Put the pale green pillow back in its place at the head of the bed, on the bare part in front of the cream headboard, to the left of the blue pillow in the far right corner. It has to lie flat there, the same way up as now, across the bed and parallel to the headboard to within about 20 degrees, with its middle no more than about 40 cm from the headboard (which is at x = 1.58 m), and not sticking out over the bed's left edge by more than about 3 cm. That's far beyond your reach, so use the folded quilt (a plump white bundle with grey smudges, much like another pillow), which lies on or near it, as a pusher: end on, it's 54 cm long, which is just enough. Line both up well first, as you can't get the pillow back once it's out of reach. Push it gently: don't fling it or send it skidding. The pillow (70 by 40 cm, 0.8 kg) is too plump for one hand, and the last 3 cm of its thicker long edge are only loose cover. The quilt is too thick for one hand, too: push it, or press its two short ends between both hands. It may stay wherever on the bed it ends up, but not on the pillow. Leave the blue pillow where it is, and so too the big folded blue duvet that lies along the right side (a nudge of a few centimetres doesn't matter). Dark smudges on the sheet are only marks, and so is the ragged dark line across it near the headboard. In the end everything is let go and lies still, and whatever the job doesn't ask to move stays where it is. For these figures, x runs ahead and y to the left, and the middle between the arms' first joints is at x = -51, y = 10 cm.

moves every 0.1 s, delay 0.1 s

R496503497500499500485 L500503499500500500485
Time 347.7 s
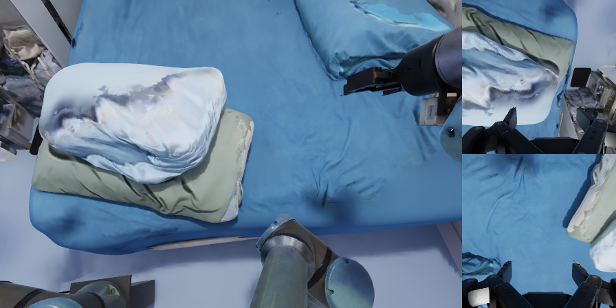C564 R577586333493588548401497490087 L394586312492588547401499485088

R491506494500499500485 L499506498500501500485
R488509492499498500486 L499508497499501500487
R488509493 L498508497
R489509493 L499509498
R488508492500499499500 L498509498
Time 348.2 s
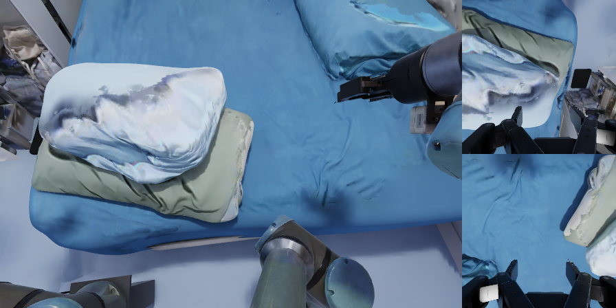C564 R573589330492588547401497488072 L394589311492588546401498486073

R488508492500498499500 L499508498500501500500
R490507494 L499506497
R491507494499499500485 L499507498499501500485
R490507493499499500485 L499508498499501500485
R488509492499498500486 L499509498499501500486
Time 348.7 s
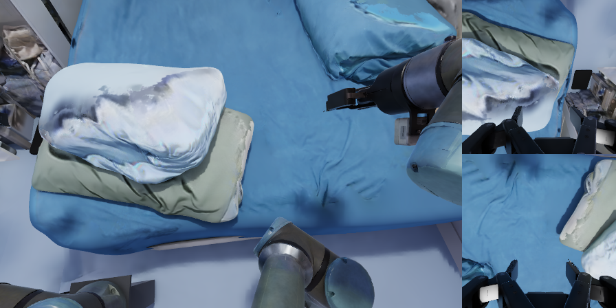C564 R568592327492588546401498486065 L393593310493589546401498487065

R488509492 L499509497
R489509493499498499500 L498508497
R489508493 L498508497
R488508493 L499508498499501500500
R490507493500499500500 L499507498
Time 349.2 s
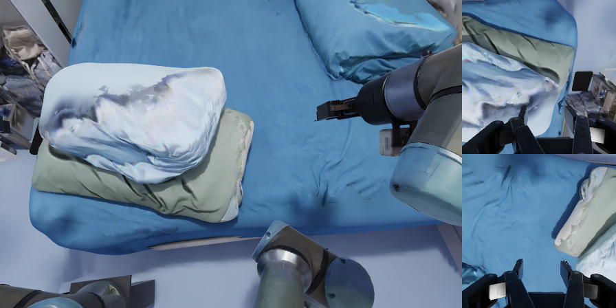C564 R562596324491589545401498483058 L392597308493589545401498488058

R491507493500498500486 L499507498499501499486
R490508493499498499486 L499508498500500499486
R488509493499498499486 L499508497500501500487
R488508493 L499508497
R489508492 L499508498
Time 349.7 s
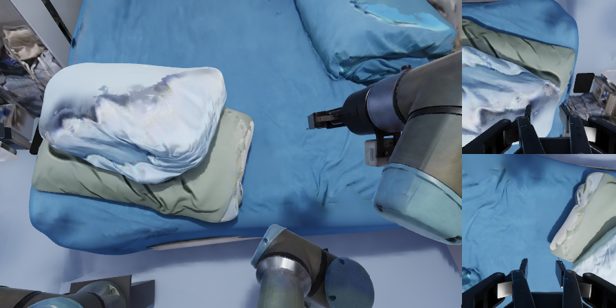C564 R557600320490589544402499481044 L392601307494589544401499489044

R489508492500499500500 L499508498499501500500
R489509492 L499508498
R491507494499498500500 L499507498
R490507494499498500485 L499508498499500500485
R490507494499498499485 L498507497499500500485
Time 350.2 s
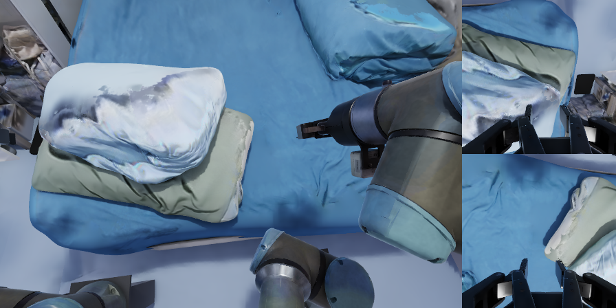C564 R553604317489590543402499479044 L391604306494590543400498491044

R488509493500499499486 L498508497499501500486
R489508492500499499500 L499509497
R489509492 L499509498
R489508492499498500500 L499508498
R488509493 L499508498499501499500
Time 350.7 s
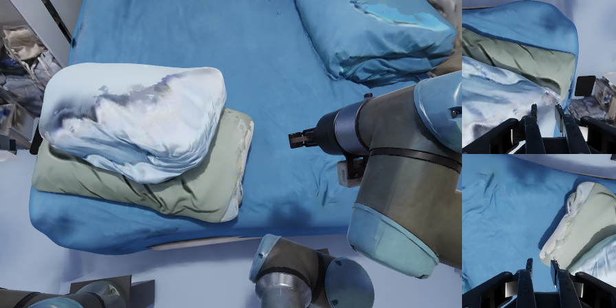C564 R547608314489590542403499477029 L391608305495590543400498491029

R490507494 L499507498
R490507494500499499485 L499507498499501500485
R490507493500498499485 L499508498500501500485
R489508492499498499486 L499508497500501500486
R489509492 L498509497
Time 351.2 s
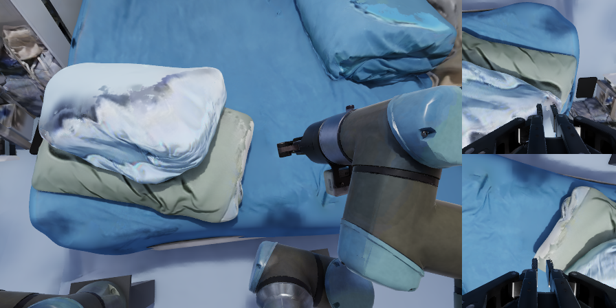C564 R542611311489590541403500474014 L390612304496591542400499493014

R489508493499499500500 L498508497
R488509493 L498508498499501500500
R489508493500498500500 L499508498
R490507494 L499507498
R491507494500498499485 L499508498499500500486
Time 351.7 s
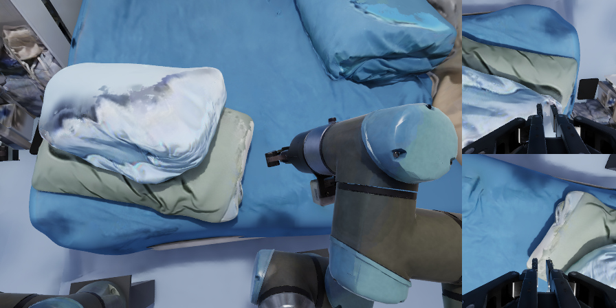C564 R537615307488591540404499472014 L390615303496591541400499494014

R490508493499498499485 L499507498499500500486
R489509492499498500486 L499508498499501500487
R489509493 L499509497
R488509493500499500500 L499509497
R488509493499498499500 L499509497
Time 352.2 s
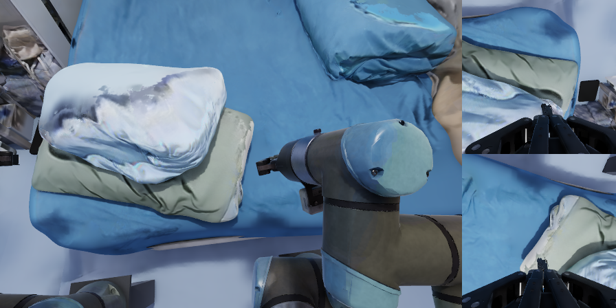C564 R532619304487591539405499470000 L389619302497592540400499495000

R488509492 L499508498500501500500
R491507494 L499506498
R491507494500499500500 L499507498
R490508494 L499507498499501500500
R488509493499498499500 L498509497
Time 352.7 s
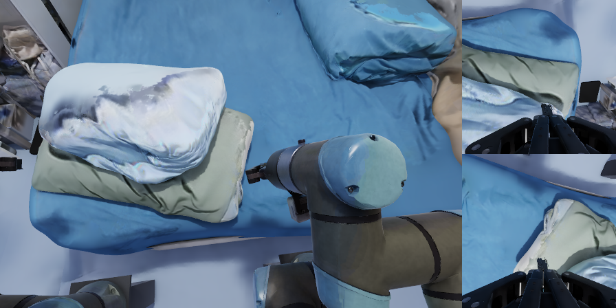C564 R527622301487592538405500468000 L389623301497592540400499496000

R489509493 L498508498
R489509493 L499509497
R489509492500499500500 L499508498499501500500
R488509492499498500500 L499509497
R491507494 L499507498
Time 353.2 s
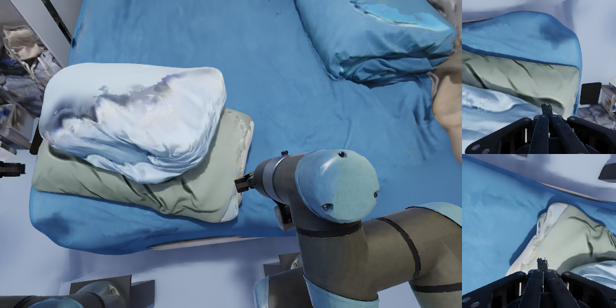C564 R522626297487592537406500466000 L388626299498592539400499497000

R490507494499498500500 L499507498
R490508494 L499507498499501500500
R488509493 L498508498
R489509493500499499500 L499509498
R489509493499498499500 L499509498
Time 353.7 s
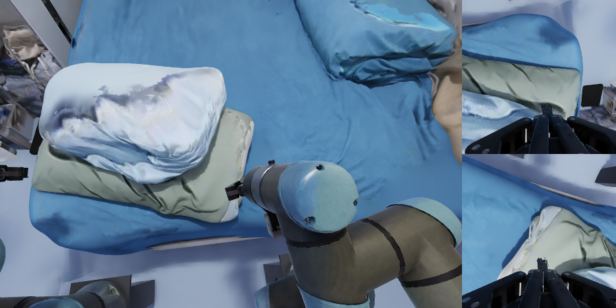C564 R517630294486592535407500463000 L388630298498593537400499498000

R489509493 L499509497
R488509493499498500500 L498508497499501500500
R490508493 L499507498
R491508494 L499507498
R490508494500499499500 L499508498
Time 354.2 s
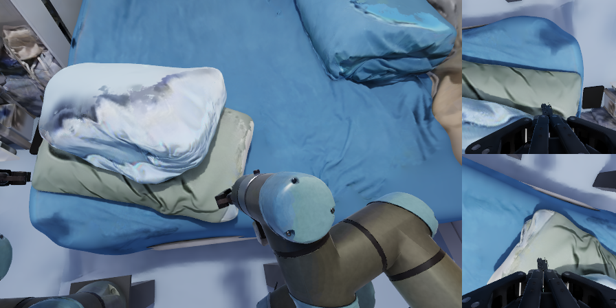C564 R512633291485593534408500461000 L387634297498593536400499499000

R488509493 L498508497499501499500
R488509492499498499500 L499508498
R489509492 L499509498
R489509493499498500500 L499509498
R489509493 L499509497499501500500
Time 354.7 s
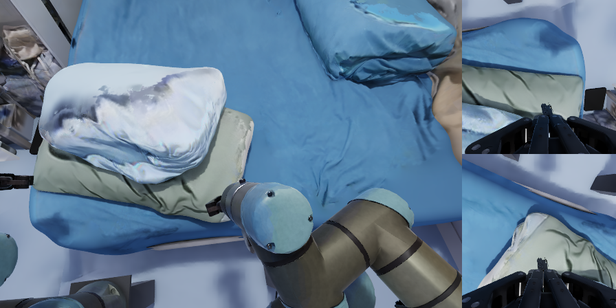C564 R507637288485593533409500459000 L386637296500593536400500500000

R491507494 L499507498
R490507494499499499500 L499507498
R490508494 L499508498
R488509493499498499500 L499509497
R488508493 L499509498499501500500
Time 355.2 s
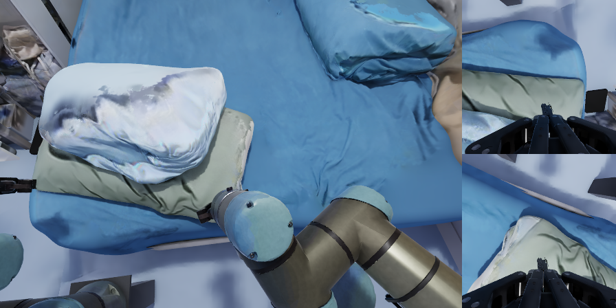C564 R502641285485594531410500457000 L386641295500594535400500501000

R488509492500498500500 L498509498
R489509493500498500500 L498509498
R489509493 L499509497500501500500
R491507494 L499507497
R490507493499499499500 L499507498
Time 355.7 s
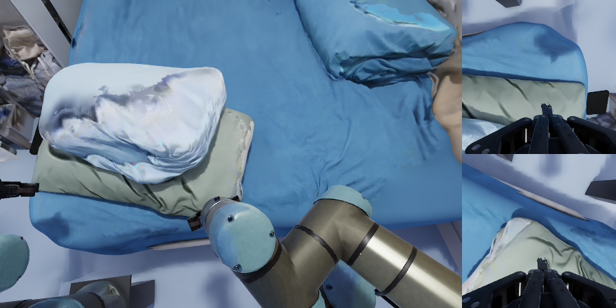C564 R497645281484594531411500455000 L385645294500594534400500502000

R490507493 L499507498499501500500
R488508493499498499500 L499509498
R488508494 L499509497
R488508494500498500500 L498509497
R488508493 L499509497499501500500
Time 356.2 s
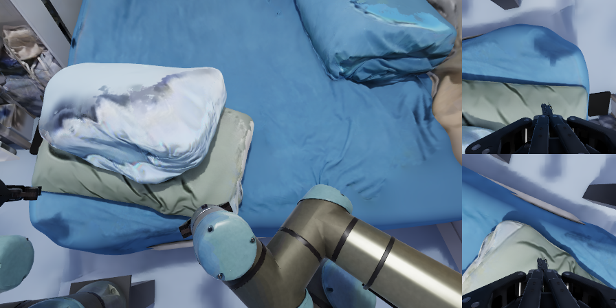C564 R492649278485594529412500453000 L385649293501594533400500503000

R488508493499498500500 L499508498
R490508494 L499507498
R491506495 L499507498
R491505495500499500500 L499507498
R492504496 L499506499499501500500
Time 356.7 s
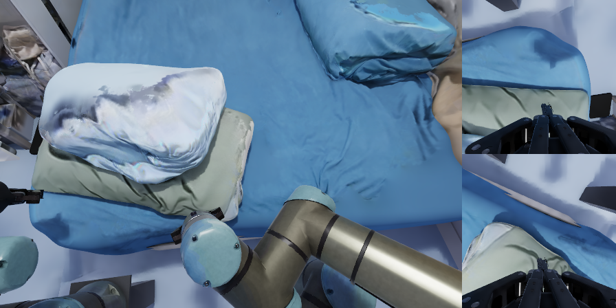C564 R487652275484595528413500451000 L384652292501595533400500504000

R492504496 L499505499
R493503497500499500500 L499505499
R493504497 L499504499
R494503498 L499504499
R494503497 L500503499
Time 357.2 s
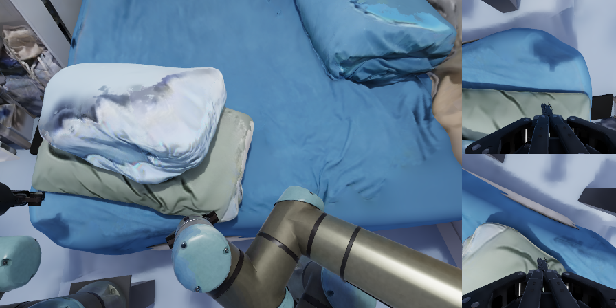C564 R484654273484595527414500449000 L384654291501595532400500505000

R495502498 L500503499
R496502498500499500500 L500503499
R496501499 L500503499
R496501499 L500503499499501500500
R496501498 L500502499
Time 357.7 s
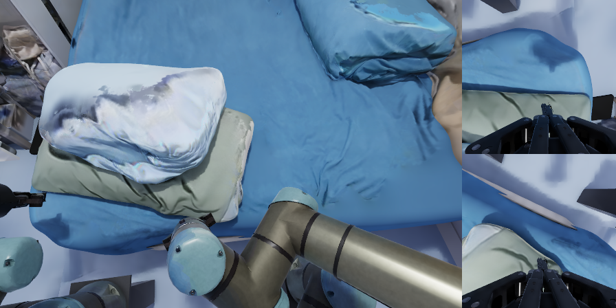C564 R482656272484595527414500449000 L384655291501595532400500505000

R497501499 L499502500
R497501499
R497501500 L499501500
R497500499 L500501500
R497500500500499500500 L500502499
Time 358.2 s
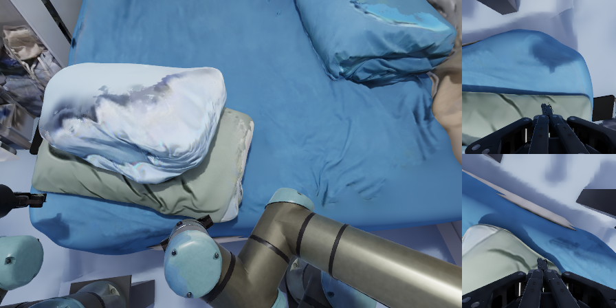C564 R481657271484595527414500449000 L384656290501595531400500506000

R497500499
R497501499 L500502499
R497501499
R497501500 L500502500
R497500500
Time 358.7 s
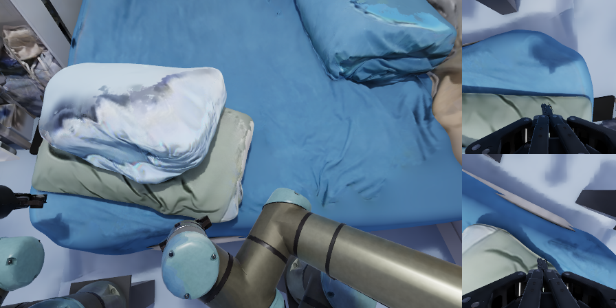C564 R480657271484595526415500448000 L384657290501595531400500506000

R497500499 L500502500
R498500499
hold
hold
hold
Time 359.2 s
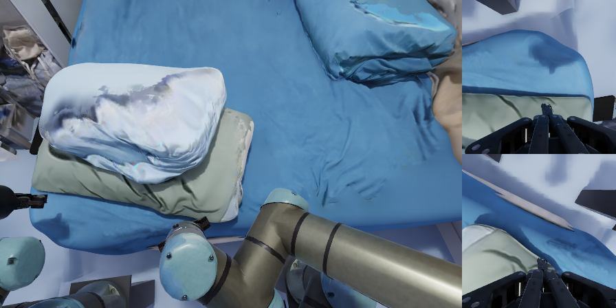C564 R480658270484595527415500448000 L384657290501595531400500506000

hold
R500506502 L500506501
R500511503 L500512502
R501517503 L500516503
R501517502 L500516503
R501517502 L500516503
R501516503 L501516503
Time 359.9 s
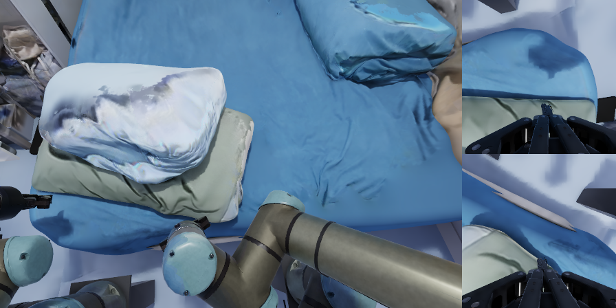C564 R480663271484595527415500448000 L383663291501595531400500506000

R501517503 L501516503
R501515502 L501514503
R501513505 L501512506
R502510509 L501510510
R503511512 L502510513
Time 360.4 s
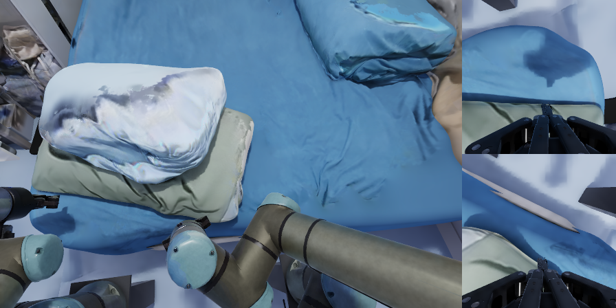C564 R480669273484595527415500448000 L384669293501595531400500506000

R503511512 L502510513
R503511512 L502509513
R503510513 L502509513
R503510512 L502509513
R503507512 L502505514
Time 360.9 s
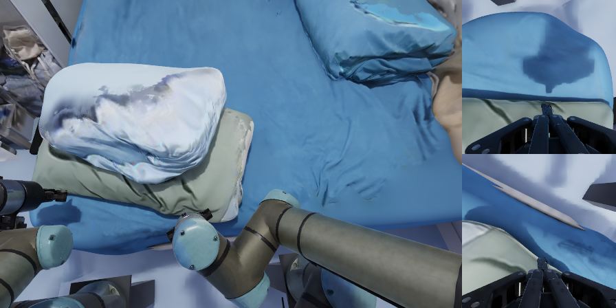C564 R481673279484595527415500448000 L385674299501595531400500506000

R503504513 L502502515
R502501512 L502499514
R502501511 L502500511
R501500509 L502499510
R502500509 L502499510
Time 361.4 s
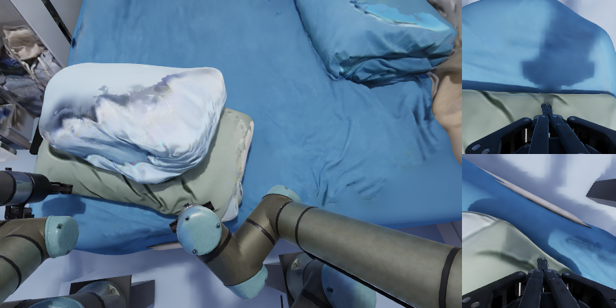C564 R482675284484595527415500448000 L386675304501595531400500506000

R502500509 L503499509
R503500509 L503499508
R503500512 L504499510
R504500514 L504499514
R505500517 L504499515
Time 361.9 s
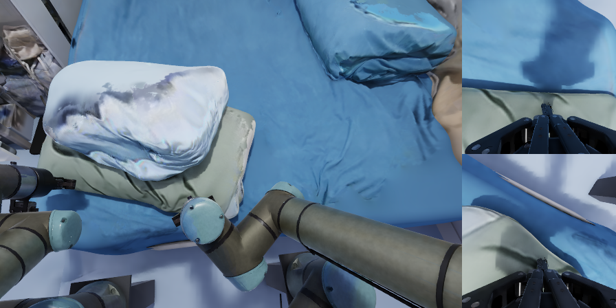C564 R483675289484595527415500448000 L387675308501595531400500506000

R505500516 L504499515
R505500516 L504499515
R504500516 L504499515
R504500516 L504500515
R503500511 L503500510
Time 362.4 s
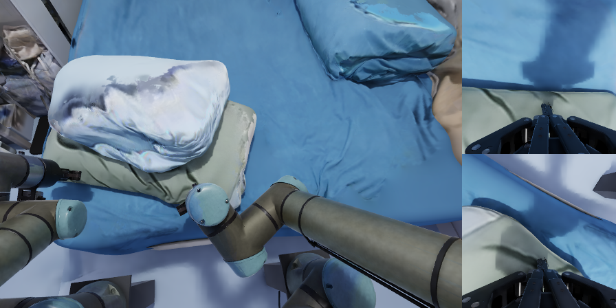C564 R485675296484595527415500448000 L389675314501595531400500506000

R503500511 L503500510
R504500512 L503499510
R505500516 L504499514
R505500516 L505499514
R505501516 L505500514
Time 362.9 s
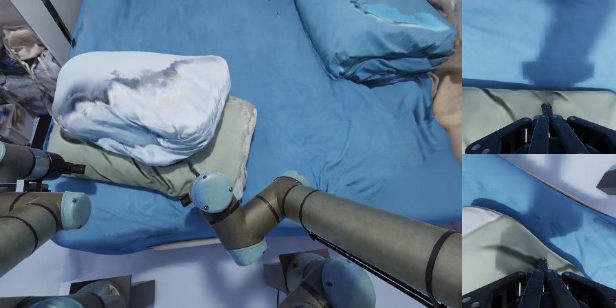C564 R487675302484595527415500448000 L390675319501595531400500506000

R505501516 L505500514
R505500516 L504500514
R504500514 L504500512
R504500514 L504500511
R504501514 L504500511
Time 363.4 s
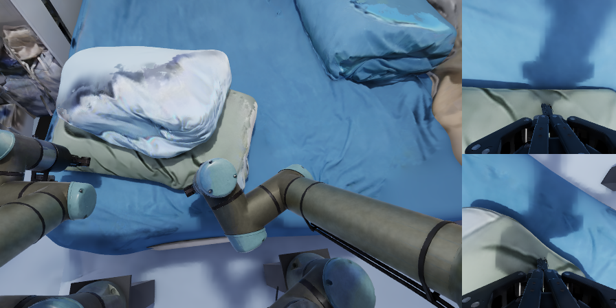C564 R489675309484595527415500448000 L392675325501595531400500506000

R505500516 L504499513
R505500516 L504500513
R505500516 L505500513
R505501516 L505500512
R505501516 L505500512
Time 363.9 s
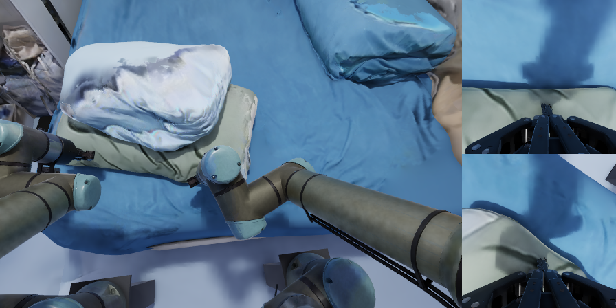C564 R491675316484595527415500448000 L394675331501595531400500506000

R505501513 L504500510
R505500513 L504500511
R505500514 L504500511
R505500516 L504501512
R505501516 L504501511
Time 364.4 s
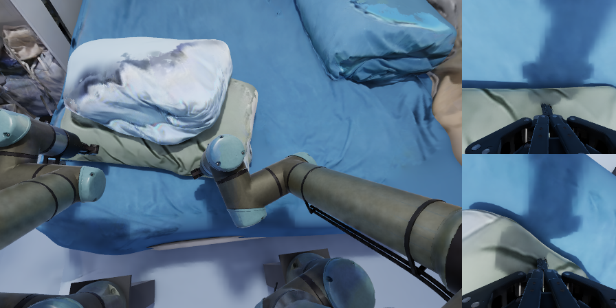C564 R493675322484595527415500448000 L396675336501595531400500506000

R505501516 L504500511
R505501516 L504500511
R505501516 L504500511
R505501513 L504501509
R505500513 L504500509
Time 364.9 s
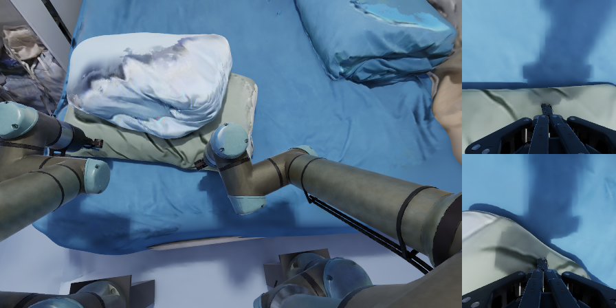C564 R495675329484595527415500448000 L398675341501595531400500506000

R505500513 L504500509
R505500516 L505500510
R505501516 L505501509
R505501516 L505500509
R505501516 L504500510
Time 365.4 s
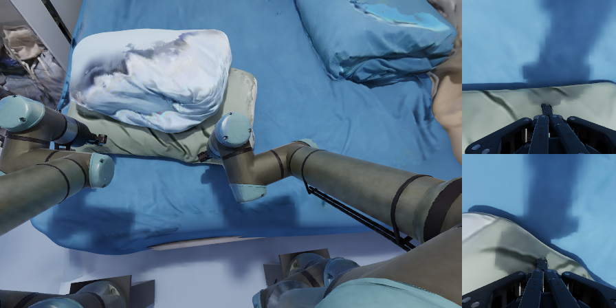C564 R497675336484595527415500448000 L400675345501595531400500506000

R506501515 L504500510
R505501513 L504501508
R505501513 L504501508
R504501514 L504500508
R505500516 L504500510
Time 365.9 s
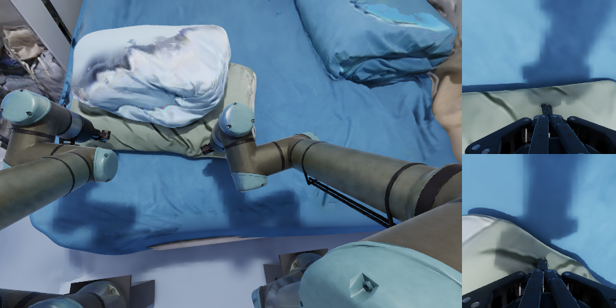C564 R499675343484595527415500448000 L401675349501595531400500506000

R505501516 L504500509
R505501516 L505500510
R505501516 L505500509
R505501515 L505500509
R504501513 L504501508
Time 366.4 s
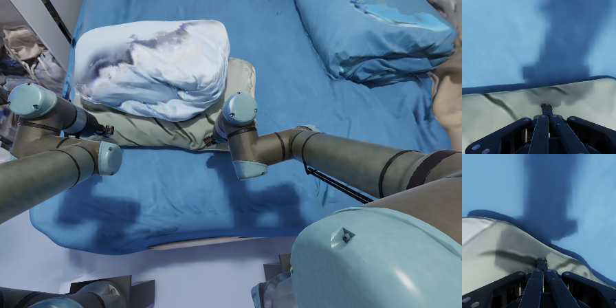C564 R501675350484595527415500448000 L403675353501595531400500506000

R504501513 L503501508
R504500514 L503501508
R504500516 L504500509
R504501516 L504500509
R504501516 L504500510
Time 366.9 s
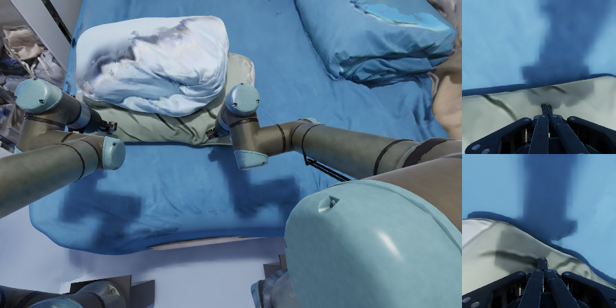C564 R503675357484595527415500448000 L405675357501595531400500506000

R504501516 L504500510
R504501516 L504500510
R504501513 L503501508
R503501513 L503501508
R503501514 L503501508
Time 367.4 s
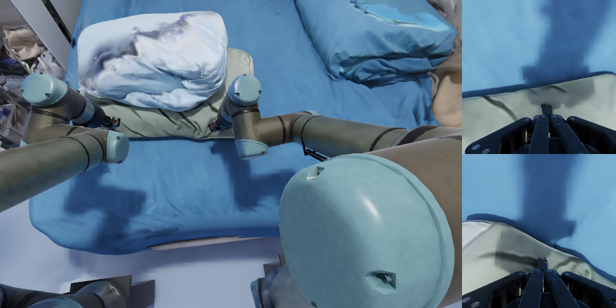C564 R504675363484595527415500448000 L406675361501595531400500506000

R503501517 L504500509
R504501516 L504500509
R504501516 L504500510
R503501516 L503501510
R503501515 L503501509
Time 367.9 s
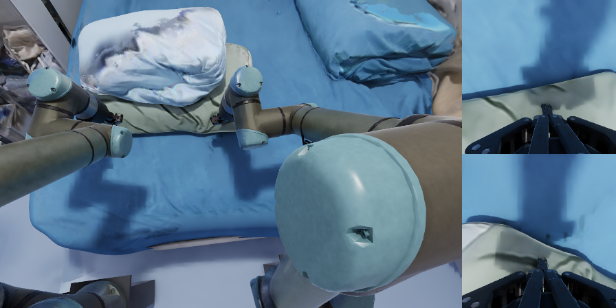C564 R505675371484595527415500448000 L408675365501595531400500506000

R503501513 L503501508
R503501512 L503500507
R502501512 L502500507
R502501511 L502500507
R502501510 L502501507
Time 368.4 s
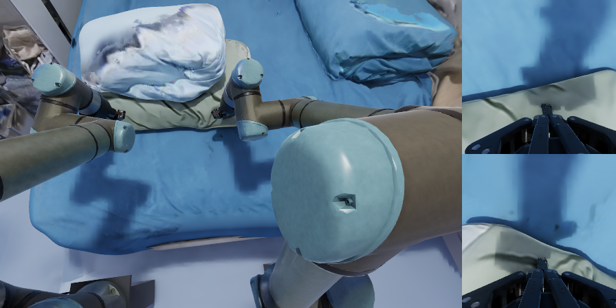C564 R506675377484595527415500448000 L409675368501595531400500506000

R502501509 L502501506
R501501508 L501501505
R501501507 L501500504
R501501506 L501500504
R502501506 L501500504
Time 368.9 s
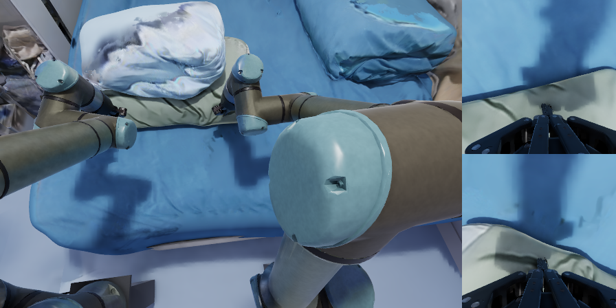C564 R507675381484595527415500448000 L410675371501595531400500506000

R502501505 L501501504
R502501505 L501501503
R501501504 L501501502
R501501504 L501500502
R501501503 L501500502
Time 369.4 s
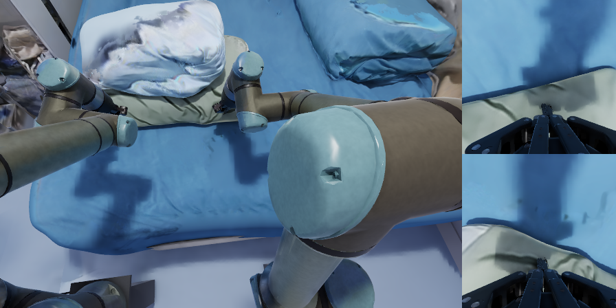C564 R507675383484595527415500448000 L410675372501595531400500506000

R501501503 L501500502
R501501503 L501501502
R501501503 L501501502
R501501503 L501501502
R501501503 L501500502
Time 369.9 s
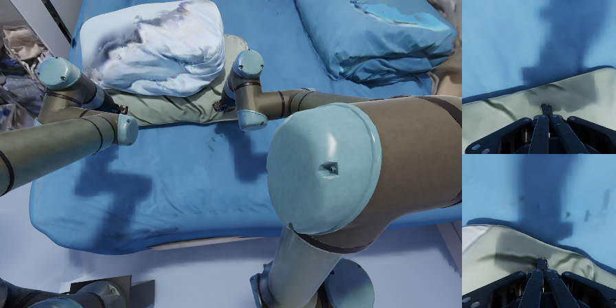C564 R507675384484595527415500448000 L410675373501595531400500506000

R501501503 L501500502
R501501502 L501500502
R501501502 L501500502
R501501502 L501500502
R501501503 L501501502
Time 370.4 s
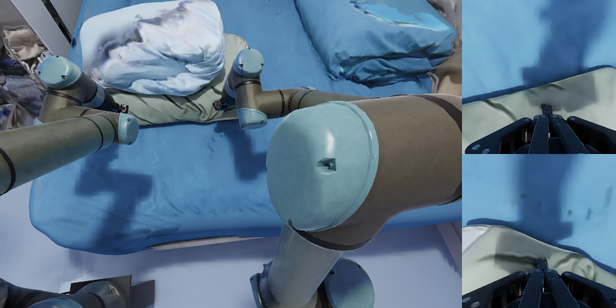C564 R507675386484595527415500448000 L410675374501595531400500506000

R501501502 L501501502
R501501501
hold
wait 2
R502501495 L500500494
R503501489 L500500488
